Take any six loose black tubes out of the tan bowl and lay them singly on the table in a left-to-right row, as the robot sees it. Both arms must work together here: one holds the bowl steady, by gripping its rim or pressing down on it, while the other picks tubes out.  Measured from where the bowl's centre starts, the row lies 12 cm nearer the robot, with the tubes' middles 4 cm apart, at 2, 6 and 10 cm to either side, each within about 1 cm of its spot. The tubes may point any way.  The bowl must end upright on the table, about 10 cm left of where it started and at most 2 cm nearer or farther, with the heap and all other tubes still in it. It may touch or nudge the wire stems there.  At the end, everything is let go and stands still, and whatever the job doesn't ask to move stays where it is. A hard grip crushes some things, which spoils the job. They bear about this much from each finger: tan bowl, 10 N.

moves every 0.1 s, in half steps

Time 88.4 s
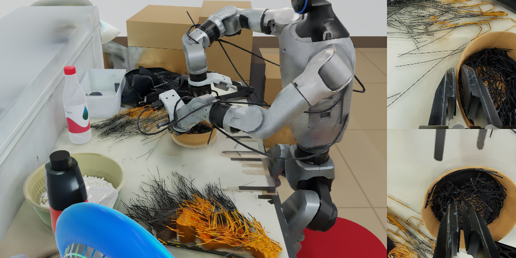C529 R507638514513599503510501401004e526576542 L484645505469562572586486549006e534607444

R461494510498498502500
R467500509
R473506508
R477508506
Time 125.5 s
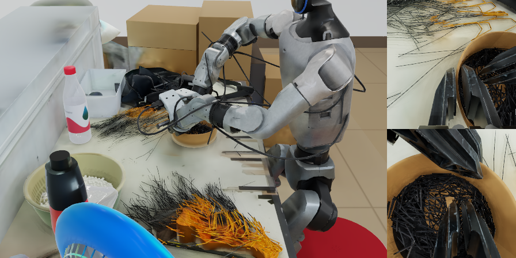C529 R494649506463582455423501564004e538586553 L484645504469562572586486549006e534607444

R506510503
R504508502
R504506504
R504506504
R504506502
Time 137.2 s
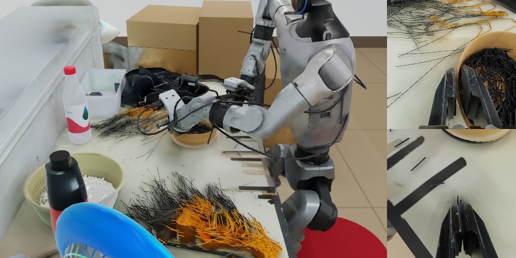C529 R531651532462580454423501564001e559571563 L484645504469562572586486549006e534607444

R514506503500500496514
R506504503500500498514
R500502502500500498508
hold
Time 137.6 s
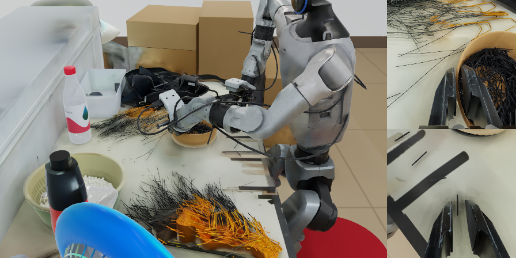C529 R532652533463581455423501564014e559571563 L484645504469562572586486549006e534607444

hold
hold
hold
R500490500 L499494490
R500480500 L500488480
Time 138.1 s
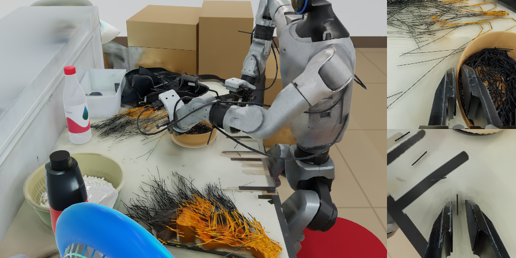C529 R532651533464582455423501564014e559570563 L483645503469563571586487550006e534607444

R500472498 L502482476
R498474496 L504480482
R498474496 L506484482
R498472496 L506488478
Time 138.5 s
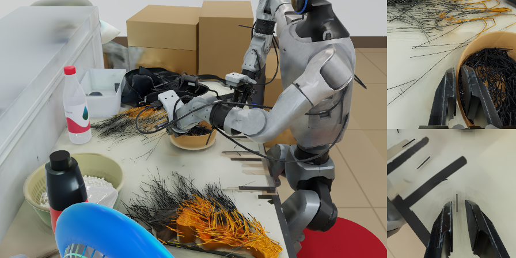C529 R532647533464582455423501564014e559566562 L483643498468564570586488550006e535607439

R496470496 L505492472
R496472496 L504490476
R496474496 L504490478
R498472496 L504492476
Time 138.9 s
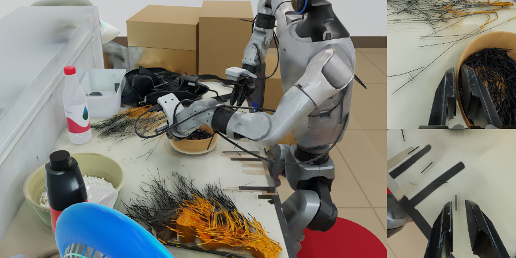C529 R532642533464582455423501564014e560561561 L483643492468564570586487550006e536607435

R498472496 L502492474
R496474496 L502490478
R496482496 L501488488
R496490496 L501490490
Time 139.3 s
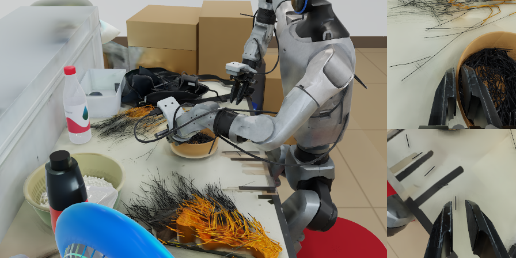C529 R532639533464582455423502564014e560558560 L484643488469564570586487550006e537606432

R498496498 L501492488
L499492484
L499492486
L501492486
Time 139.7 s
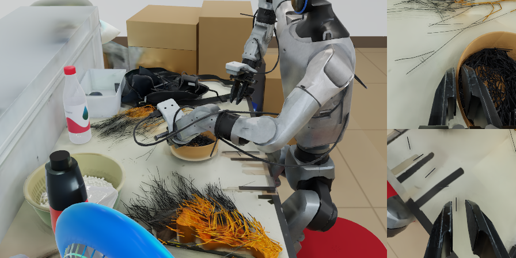C529 R532639533464581454423502564014e560557560 L484643485469564570586487550006e538606430

L501492488
L501490490
L499490494
L499494494
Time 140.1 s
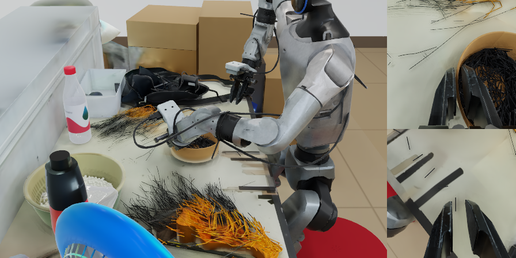C529 R532638533464581455423501564014e560557560 L484643483469564570586487550006e538606428

L499496494
L499498490
L497500488
L497500488
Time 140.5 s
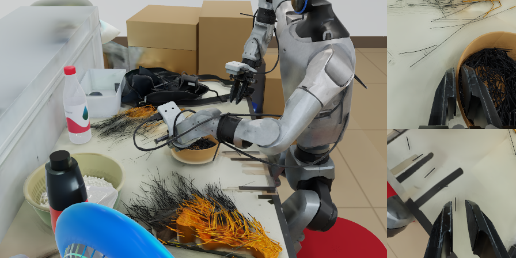C529 R532638533464581455423501564014e560557560 L485643482469563571586487549006e539606428

L497500488
L497500490
L497502494
L496504496
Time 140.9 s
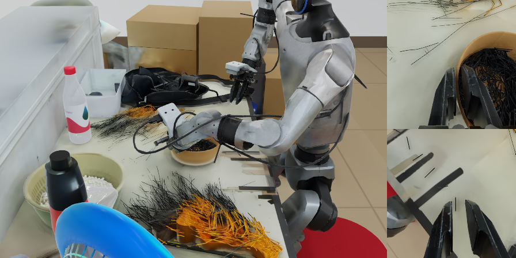C529 R532638533464581455423501564014e560557560 L484644481469563571586486549006e539606427

L496508496
L498508498
L500506500
hold
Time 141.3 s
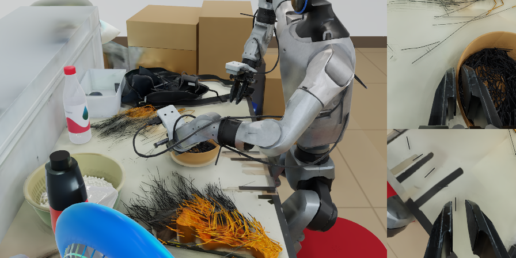C529 R532638533464581455423501564014e560557560 L484645480469562572586486550006e539607427

hold
hold
L500502500500500500518
L500502500500500500518
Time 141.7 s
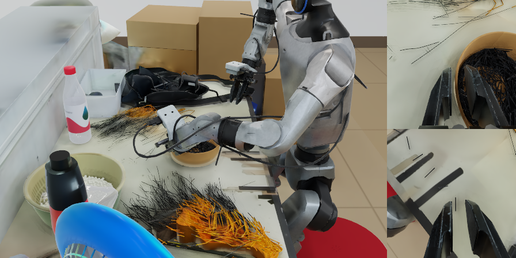C529 R532638533464581455423501564014e560557560 L484645481469562572586486549017e539607427

L500502498500500500511
hold
hold
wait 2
L503470492
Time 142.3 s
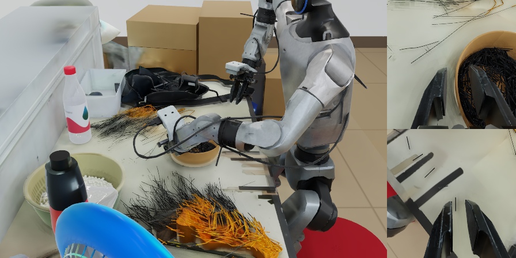C529 R532638533464581455423501564014e560557560 L484645480469562572586486549024e540607427

L505442486
L512422477
L517418473
L514446481
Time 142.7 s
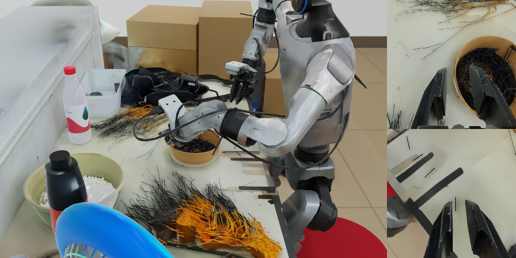C529 R532638533464581455423501564014e560557560 L486635475468563571586487550024e540603422

L506470497
L502486504
L498490500
L498490500
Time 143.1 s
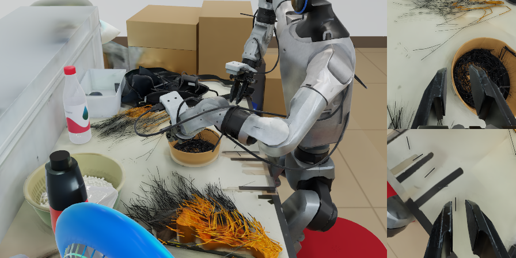C529 R532638533464581455423501564014e560557560 L487633475469563571586486549024e540602421

L498490500
L498492500
L498496500
hold
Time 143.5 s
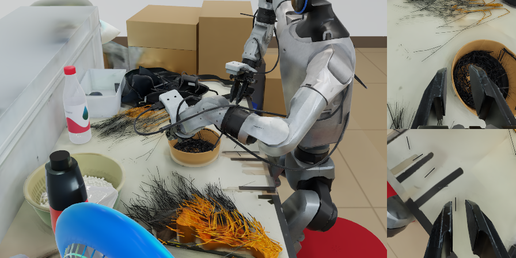C529 R532638533464581455423501564014e560557560 L486632475469562572586486549024e540602421

hold
hold
hold
hold
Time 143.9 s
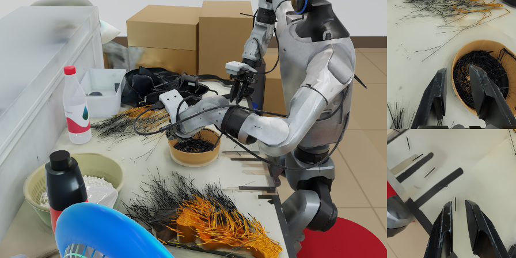C529 R532638533464581455423501564014e560557560 L486632475469562572586486549024e540602420

hold
hold
hold
hold
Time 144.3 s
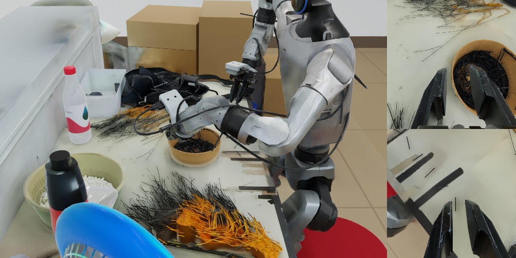C529 R532638533464581455423501564014e560557560 L486632475469562572586486549024e540602420

hold
hold
hold
hold
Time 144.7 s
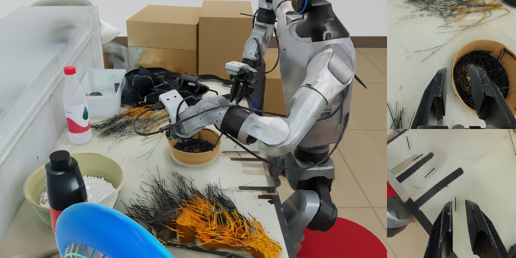C529 R532638533464581455423501564014e560557560 L486632475469562572586486549024e540602420

done
